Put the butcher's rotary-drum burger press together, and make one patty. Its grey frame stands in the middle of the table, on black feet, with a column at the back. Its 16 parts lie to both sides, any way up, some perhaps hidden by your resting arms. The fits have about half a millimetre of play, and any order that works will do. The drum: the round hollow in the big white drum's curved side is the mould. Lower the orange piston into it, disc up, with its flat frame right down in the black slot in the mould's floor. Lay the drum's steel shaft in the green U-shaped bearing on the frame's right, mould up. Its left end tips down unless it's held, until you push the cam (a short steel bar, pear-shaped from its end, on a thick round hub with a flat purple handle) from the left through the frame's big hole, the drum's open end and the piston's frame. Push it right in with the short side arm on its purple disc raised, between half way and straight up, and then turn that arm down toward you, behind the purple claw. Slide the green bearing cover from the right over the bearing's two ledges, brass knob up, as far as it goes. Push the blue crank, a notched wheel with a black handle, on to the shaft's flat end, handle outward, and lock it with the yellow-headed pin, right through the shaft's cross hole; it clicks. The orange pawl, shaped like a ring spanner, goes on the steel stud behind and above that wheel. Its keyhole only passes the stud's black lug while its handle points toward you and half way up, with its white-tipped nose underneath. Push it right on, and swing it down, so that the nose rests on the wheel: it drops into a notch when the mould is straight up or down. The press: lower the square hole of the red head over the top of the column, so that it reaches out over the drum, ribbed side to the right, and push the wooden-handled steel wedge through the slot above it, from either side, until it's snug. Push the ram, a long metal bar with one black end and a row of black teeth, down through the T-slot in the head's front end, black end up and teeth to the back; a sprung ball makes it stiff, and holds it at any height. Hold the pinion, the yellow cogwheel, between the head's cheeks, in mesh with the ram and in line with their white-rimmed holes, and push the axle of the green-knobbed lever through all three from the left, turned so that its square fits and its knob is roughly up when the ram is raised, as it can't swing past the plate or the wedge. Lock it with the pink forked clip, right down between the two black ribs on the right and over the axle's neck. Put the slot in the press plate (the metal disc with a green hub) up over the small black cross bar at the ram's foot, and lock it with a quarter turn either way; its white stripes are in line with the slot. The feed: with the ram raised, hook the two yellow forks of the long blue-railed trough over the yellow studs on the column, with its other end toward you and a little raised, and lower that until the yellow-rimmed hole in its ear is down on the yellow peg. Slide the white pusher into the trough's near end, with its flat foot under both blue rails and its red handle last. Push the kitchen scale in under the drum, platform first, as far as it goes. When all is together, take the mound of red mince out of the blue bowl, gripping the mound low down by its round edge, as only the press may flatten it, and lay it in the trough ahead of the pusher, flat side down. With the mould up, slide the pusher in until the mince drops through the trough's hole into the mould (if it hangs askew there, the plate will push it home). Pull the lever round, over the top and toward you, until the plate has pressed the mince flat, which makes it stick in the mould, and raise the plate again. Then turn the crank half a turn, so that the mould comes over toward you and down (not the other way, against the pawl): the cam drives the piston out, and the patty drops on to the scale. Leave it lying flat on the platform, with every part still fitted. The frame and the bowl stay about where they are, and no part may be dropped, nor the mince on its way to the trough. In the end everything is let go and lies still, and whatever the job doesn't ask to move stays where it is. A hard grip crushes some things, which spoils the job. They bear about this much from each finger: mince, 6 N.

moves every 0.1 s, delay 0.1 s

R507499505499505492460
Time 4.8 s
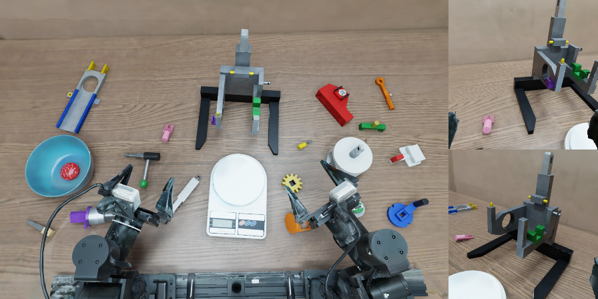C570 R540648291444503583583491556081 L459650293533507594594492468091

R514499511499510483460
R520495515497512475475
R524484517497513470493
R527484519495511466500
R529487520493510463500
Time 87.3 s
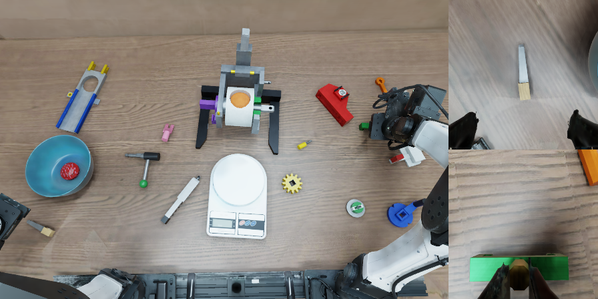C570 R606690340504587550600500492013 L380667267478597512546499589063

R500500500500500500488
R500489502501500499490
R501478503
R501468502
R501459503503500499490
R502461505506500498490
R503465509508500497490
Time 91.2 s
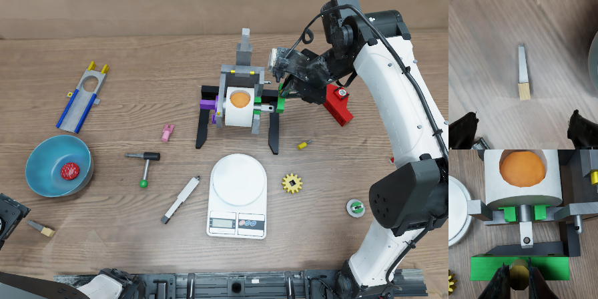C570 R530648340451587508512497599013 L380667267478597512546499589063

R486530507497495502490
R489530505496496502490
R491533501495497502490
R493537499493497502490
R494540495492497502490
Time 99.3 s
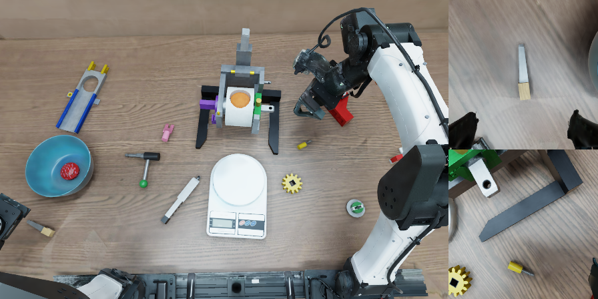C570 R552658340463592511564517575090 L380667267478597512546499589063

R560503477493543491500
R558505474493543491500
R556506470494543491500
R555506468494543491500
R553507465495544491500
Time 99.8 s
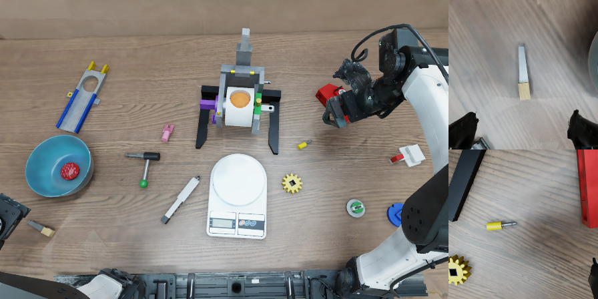C570 R573662331478596516594517530090 L380667267478597512546499589063

R551508464496544491500
R548510460496544492500
R547511458496544492500
R545512455497545491500
R542512454498544491500
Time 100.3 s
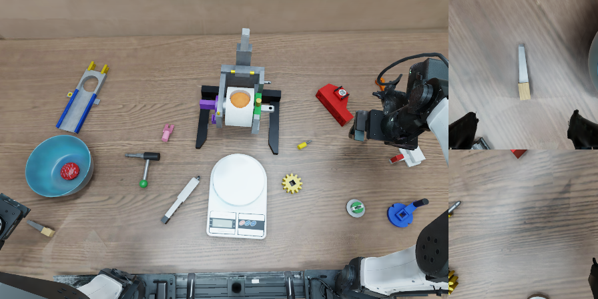C570 R589668317493598517596511475090 L380667267478597512546499589063

R539513452498544491500
R537514451498545491500
R534515449498544490500
R531516447499544490500
R528515448499542490500
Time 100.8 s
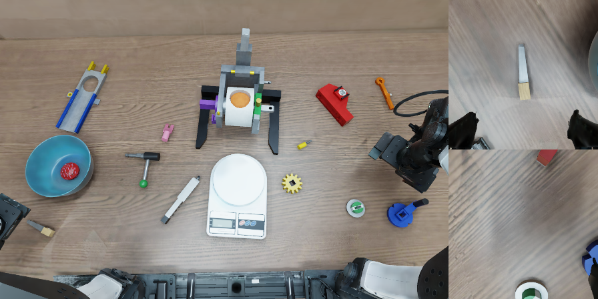C570 R601675300508599514569504428090 L380667267478597512546499589063

R525515448500540490500
R521514453500536490500
R518513456500532490500
R515511463499526491500
R512510467499522492500
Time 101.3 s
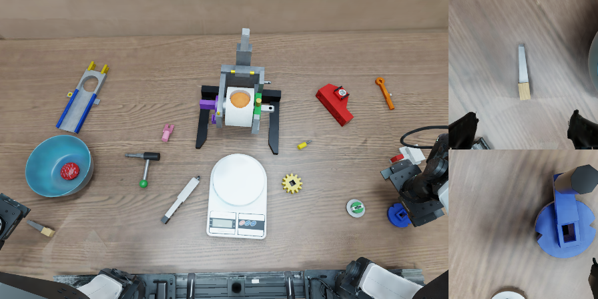C570 R607682285519598508533502406090 L380667267478597512546499589063

R510507473499517493500
R508506476499513493500
R507503482499509494500
R506501485499506494500
R506500488498504494500
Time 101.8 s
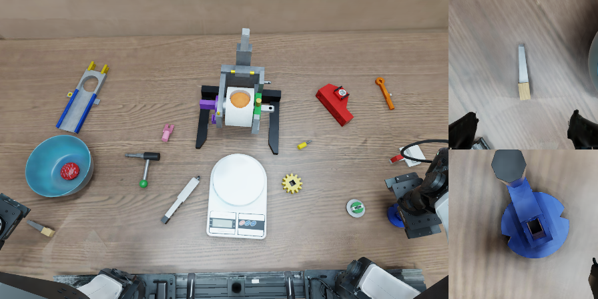C570 R608684280522597506519502402090 L380667267478597512546499589063

R506500488498503494500
R506500489498502495500
R506500489498502495500
R505500491498501496500
R503500494498501497500
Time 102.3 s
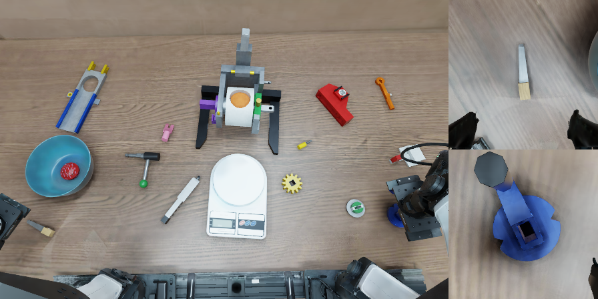C570 R609684278525597505517500401090 L380667267478597512546499589063

R502500497
hold
hold
hold
hold
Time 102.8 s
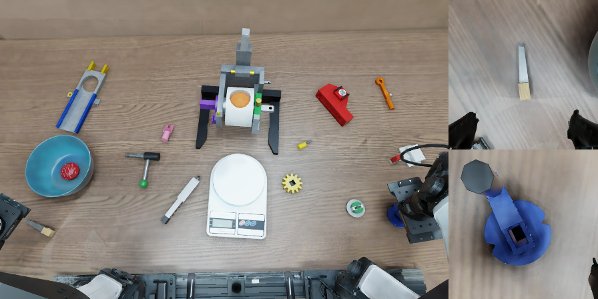C570 R610684277527596503517499401090 L380667267478597512546499589063

R500508500500499501500
R501515500
R502521498498499503500
R501524497497499504500
R500519498497498504500
R498517499498497503500
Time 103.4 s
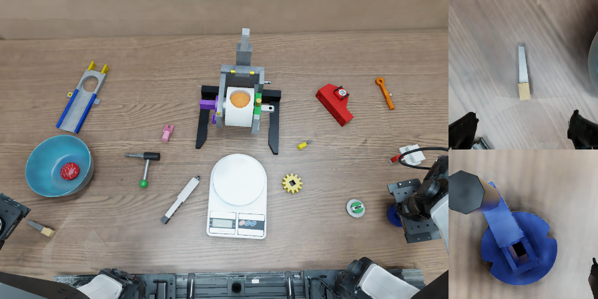C570 R612690277528596504515500401090 L380667267478597512546499589063

R499515500498497503500
R498516499498497503500
R498515499498498504500
R498514499498498503500
R499514500499498503500
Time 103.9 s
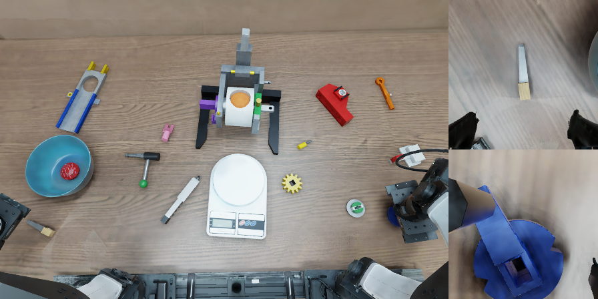C570 R614693277529596505515500401090 L380667267478597512546499589063

R499514500499498503500
R498512499498498503500
R496509499498497504500
R495507499498497504500
R496506499499497503500
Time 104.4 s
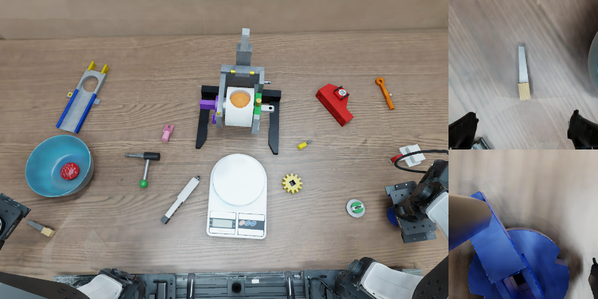C570 R615696278529596505515500401090 L380667267478597512546499589063

R495506500499498503500
R495506500499498504500
R496505500499498503500
R498503501
R499501501
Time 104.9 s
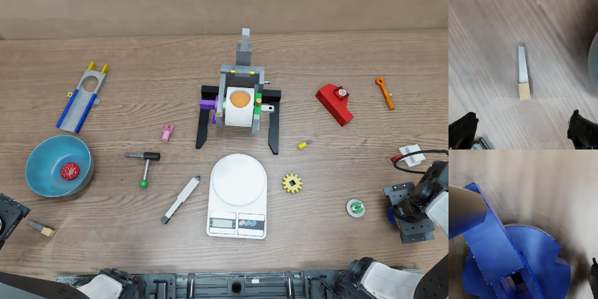C570 R614697277527596504516500401090 L380667267478597512546499589063

hold
hold
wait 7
R499501501500499501460
R499501501500500501460
R499501500499500501460
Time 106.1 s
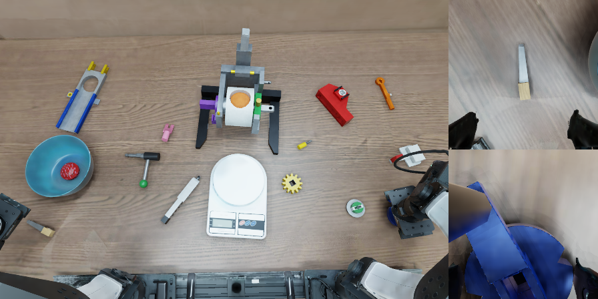C570 R614697278527596505517500401062 L380667267478597512546499589063

R499501500499500501460
R499500500499500501460
R499500500500500500460
R502489502
R503479502501501498490
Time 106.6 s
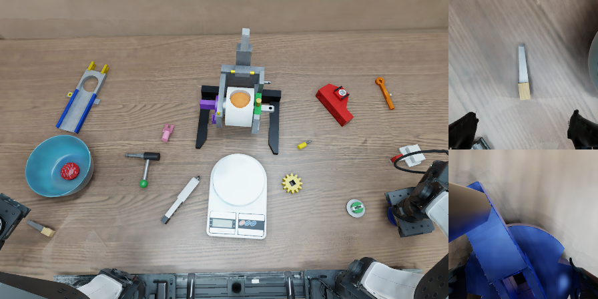C570 R613697277525597502517498401062 L380667267478597512546499589063

R504469503501500498490
R507460506504501496490
R511465512506501494490
R512475513507500493490
R509484509505500495490
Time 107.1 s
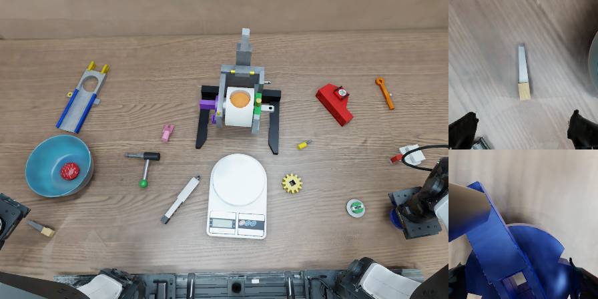C570 R612690276524597501517496402062 L380667267478597512546499589063

R507486507504501496490
R507486507504501495490
R508486508505501495490
R508488507504501496490
R506492505503501497490
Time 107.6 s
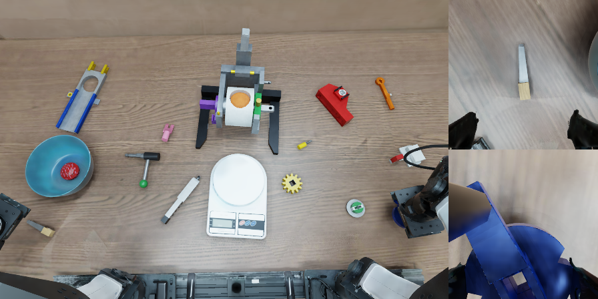C570 R613687277526597503517499401062 L380667267478597512546499589063

R503496502
hold
hold
hold
hold
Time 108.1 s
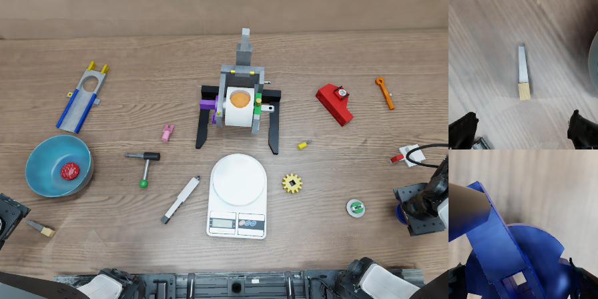C570 R614686277527596504517500401062 L380667267478597512546499589063

R492496511506500503490
R483492523512501507490
R474486535518500511490
R466483544522498514490
R459479551524496518490
R455477555526495520490
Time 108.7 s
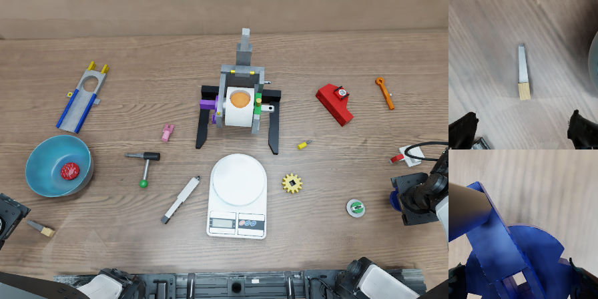C570 R605680291517595526517523404062 L380667267478597512546499589063

R451475559526493523490
R449474559526492525490
R446474558524490527490
R443475556522488529490
R439478552519485531490
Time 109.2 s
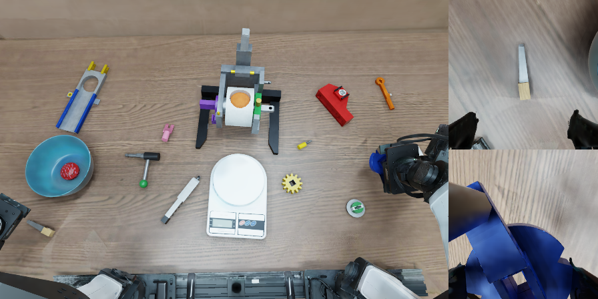C570 R590669314491581557516558420062 L380667267478597512546499589063

R437481549517483532490
R434482545515480534490
R432481541513477535490
R430484535512473535490
R429485530511471535490
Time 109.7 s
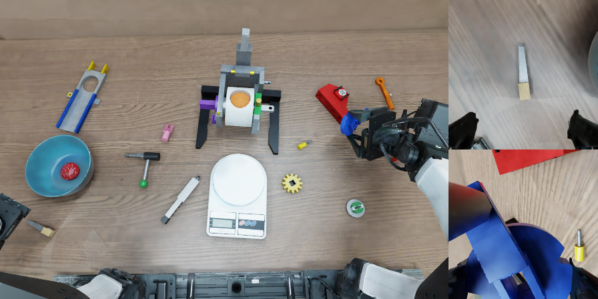C570 R572663333456559568510578438062 L380667267478597512546499589063

R431492520509468534490
R434497512507466533490
R443504502506465529490
R449509495506466526490
R461514491505470522490
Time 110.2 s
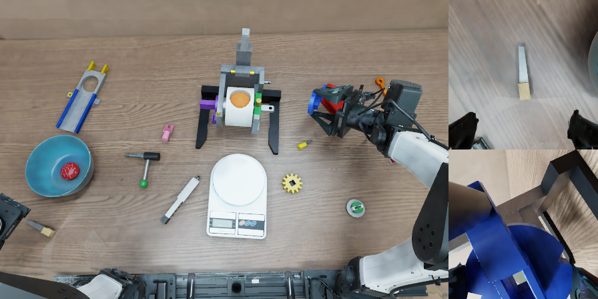C570 R551663343420528552502589455062 L380667267478597512546499589063

R469518488502474519490
R476522489497482514490
R480523492495488511490
R475515493497491508490
R469510492498493505490
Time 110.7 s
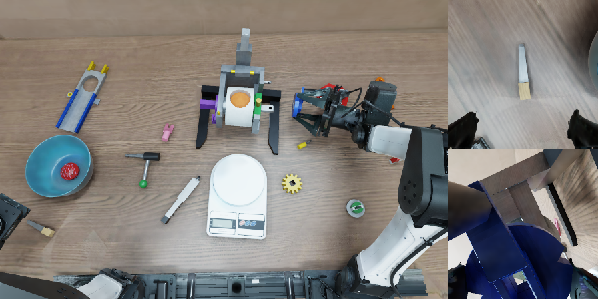C570 R544669345409514539498592461062 L380667267478597512546499589063

R468509488496493504490
R472514485494493503490
R483518486493495503490
R490519487493497502490
R494521487492497502490
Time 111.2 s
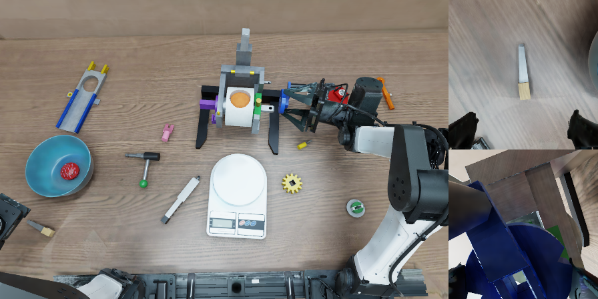C570 R536665345407511535497594465062 L380667267478597512546499589063

R494521487493497501490
R494520487494497501490
R494520487494497501490
R495517489495497501490
R496508493498497501490
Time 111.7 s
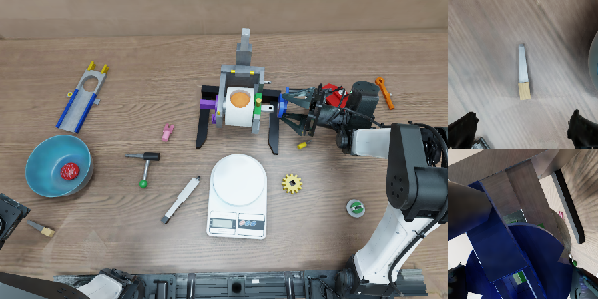C570 R535671343407512534497591459062 L380667267478597512546499589063

R498501496
R499499497
R499499498
hold
hold
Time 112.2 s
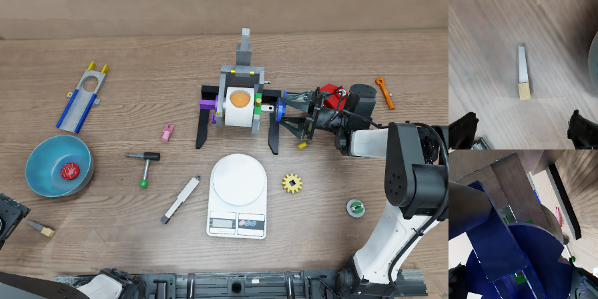C570 R534671342406512532497591459062 L380667267478597512546499589063

hold
hold
hold
R499500501499501500490
R498500501
R497500500
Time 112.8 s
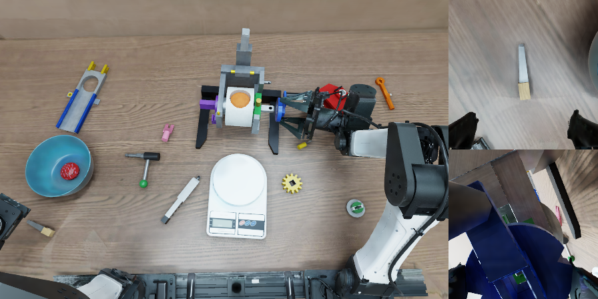C570 R534670342406511532498592460062 L380667267478597512546499589063

R497500500
R497500501
R498500501
R499500502
R500501502498502500490
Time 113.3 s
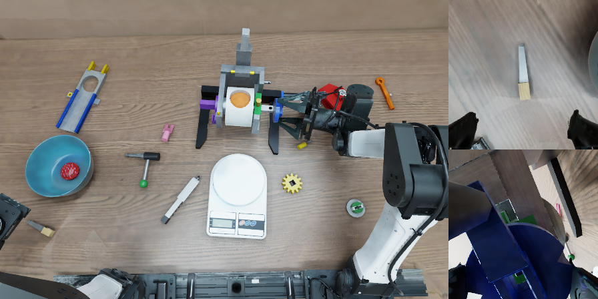C570 R532670341405511531498592460062 L380667267478597512546499589063

R500500503
R500501503498503500490
R499501503498503500490
R499502502497502500490
R499502502497502500490
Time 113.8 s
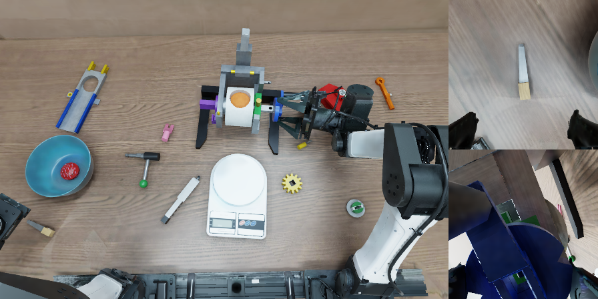C570 R532670342406511531497592461062 L380667267478597512546499589063

R498502502
R498502502
R498501502
R499501502
hold
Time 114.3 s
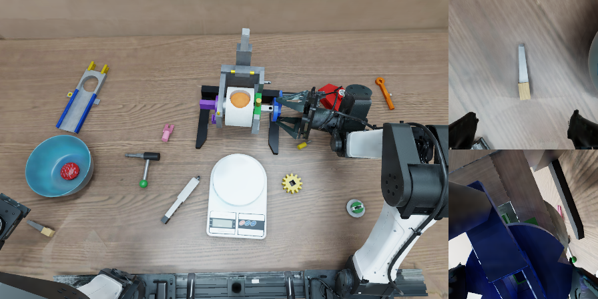C570 R531670342406511532497592460062 L380667267478597512546499589063

hold
hold
R497501502
R494501502
R492501502
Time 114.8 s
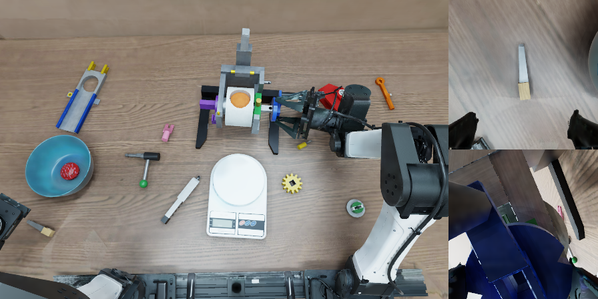C570 R530670342406511532497591460062 L380667267478597512546499589063

R492501503
R492501503
R492501503
R495501503
R495501503
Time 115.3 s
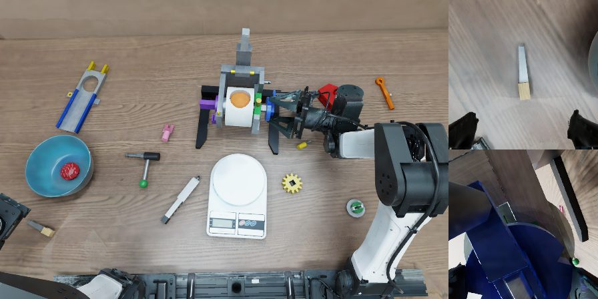C570 R527670342406511532497591459062 L380667267478597512546499589063

R494501503
R494501503
R494500502
R494500502
R496500502
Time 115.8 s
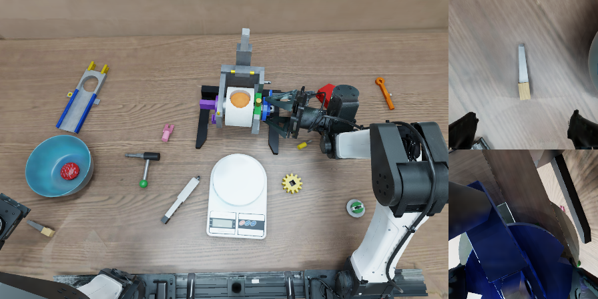C570 R524670343406511532497591459062 L380667267478597512546499589063

R498500501
hold
hold
R499500501501500500523
R499500501501500500523
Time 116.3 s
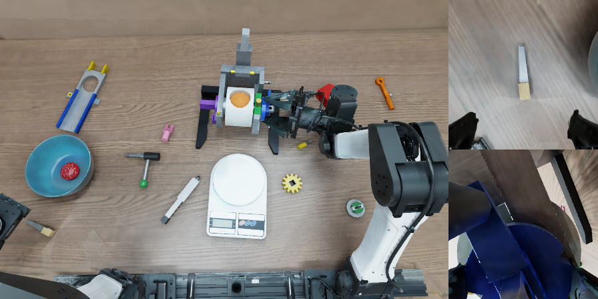C570 R524670343406511532497591459064 L380667267478597512546499589063

R499500501501501500519
R501501502
R502501501
R502501501
R511499496501499500500
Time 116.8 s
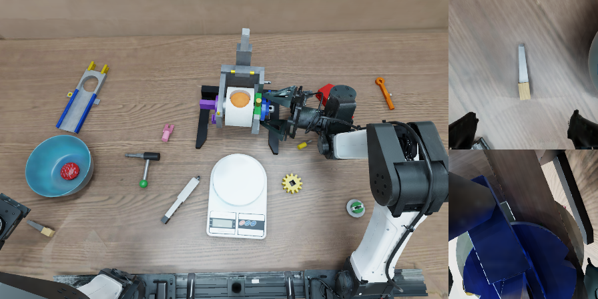C570 R523670343406511532497592460083 L380667267478597512546499589063

R520498492502498499500
R526496489503498499500
R530489489507498500500
R530484489510498499500
R530482490512498498500
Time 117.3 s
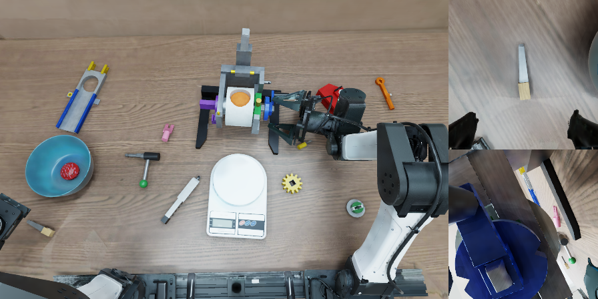C570 R533674340407514533497589454084 L380667267478597512546499589063

R532473496520501493500
R536467500526504489500
R543464504531508481500
R548465507532511476500
R553472512533512469500
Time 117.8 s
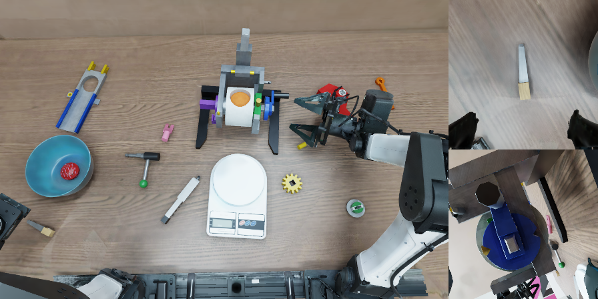C570 R549668339414522545508594468084 L380667267478597512546499589063

R556478515533512464500
R560486520531509459460
R564487524530507456460
R569490525529504453480
R571494523525502452500
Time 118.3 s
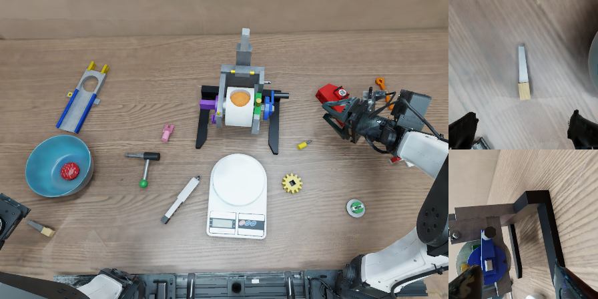C570 R569671342433543560542589484044 L380667267478597512546499589063

R573498521521498451500
R574503519516496451500
R575511516510492451500
R575518513505491452500
R573518512501488454500
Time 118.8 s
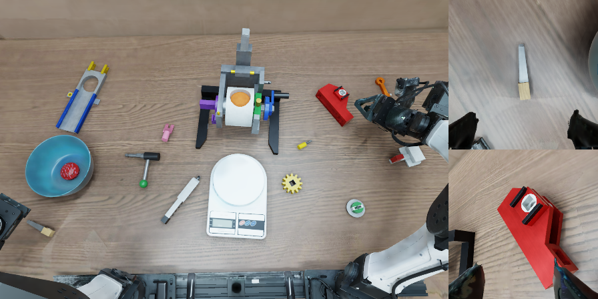C570 R597678348463567564586551496044 L380667267478597512546499589063

R571516510498486456500
R565511511496485461500
R559508511495484465500
R547502514495485470500
R538499515495486475500
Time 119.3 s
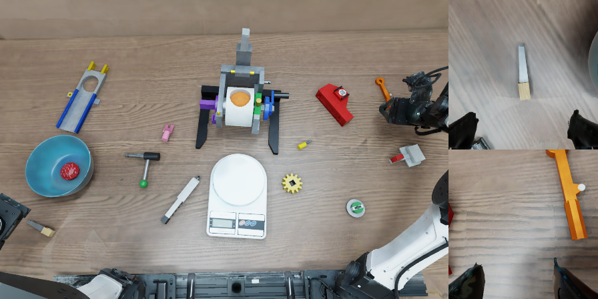C570 R616685350483583553598516507044 L380667267478597512546499589063

R526494516496489481500
R519491516497491486500
R512490512499494491500
R507490510501496494500
R503491507502497497500
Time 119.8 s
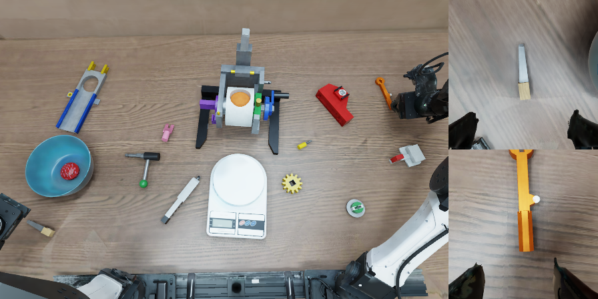C570 R623686354492588546599501515044 L380667267478597512546499589063

R502492506502497498500
R502492506502497498500
R502492506502498498500
R502493505
R500496503
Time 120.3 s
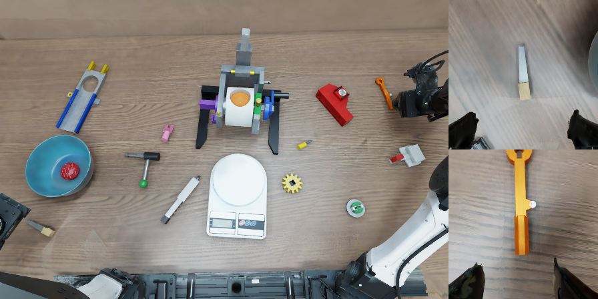C570 R623684355493588547599499517044 L380667267478597512546499589063

R500498501
hold
hold
hold
R485495501503492502460
R469490503506484505460
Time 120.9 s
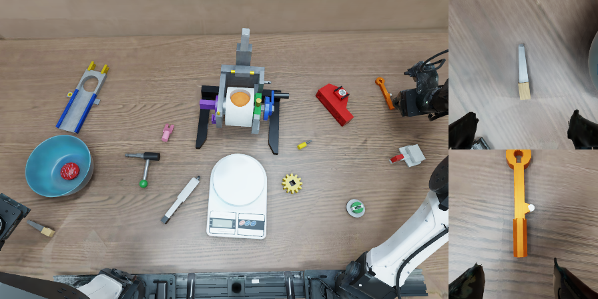C570 R622684355491587548598499520010 L380667267478597512546499589063

R451485501509476507481
R438480497511471509500
R429473492514467510500
R425462491518465511500
R422459487521464512500
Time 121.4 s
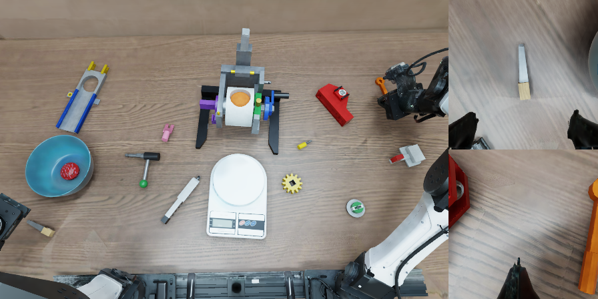C570 R602682355467581548586505550000 L380667267478597512546499589063

R420461483522463513500
R421464478524463515500
R422465477525463516500
R424466473526465518500
R425465471528466519500
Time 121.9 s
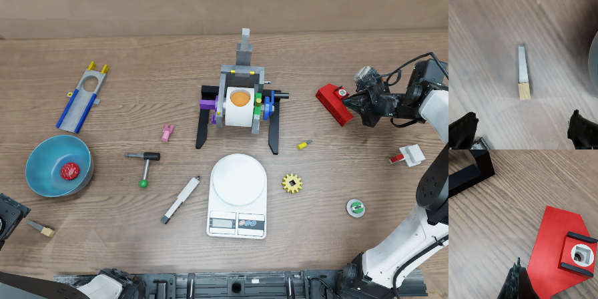C570 R573674348434562542554501584000 L380667267478597512546499589063

R429468468527469520500
R432470467525471521500
R438476467520476520500
R443482469516480519500
R452487474510485516500
